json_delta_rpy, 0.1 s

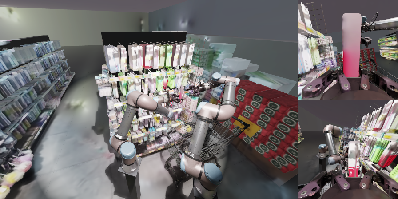R 658 -105 1237, -29 89 -37, 90 38 21, 79. L 671 -43 1158, 54 -84 -6, -83 -52 -20, 55. Camera -466 0 1823, 81 23 -54, 27 -96 0

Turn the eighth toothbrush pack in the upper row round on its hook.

{"left": {"rotation": {"roll": -0.1, "pitch": -0.1, "yaw": -0.1}, "grip": 0.16}}
